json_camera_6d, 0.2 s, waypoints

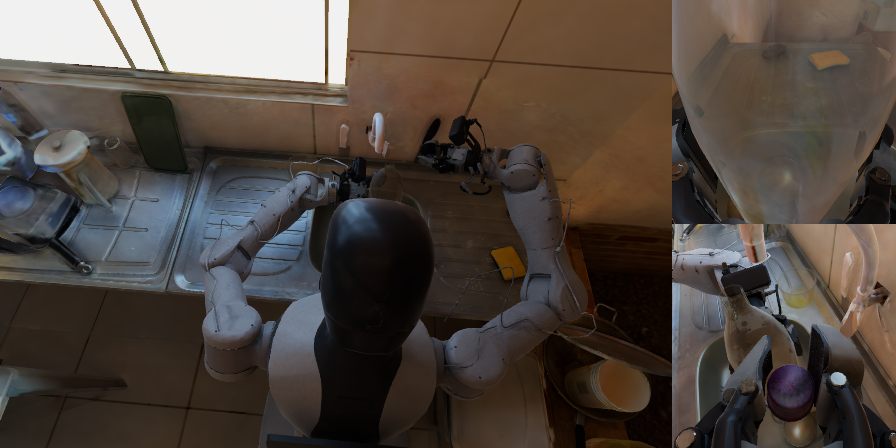R 229 -183 977, -91 -20 37, 38 -76 52, 26. L 152 -87 1108, 100 5 -1, -5 88 -47, 102. Camera 1106, 2 -47 -88
{"right": {"position": [0.229, -0.183, 0.977], "rotation": [-0.179, -0.614, -0.769, 0.381, -0.764, 0.521], "gripper": 0.026}, "left": {"position": [0.152, -0.087, 1.108], "rotation": [0.016, -0.470, -0.883, -0.049, 0.881, -0.470], "gripper": 0.102}}

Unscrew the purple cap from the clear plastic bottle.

{"right": {"position": [0.251, -0.186, 0.996], "rotation": [-0.181, -0.647, -0.740, 0.466, -0.719, 0.515], "gripper": 0.000}, "left": {"position": [0.145, -0.089, 1.118], "rotation": [0.024, -0.469, -0.883, -0.020, 0.883, -0.470], "gripper": 0.063}}
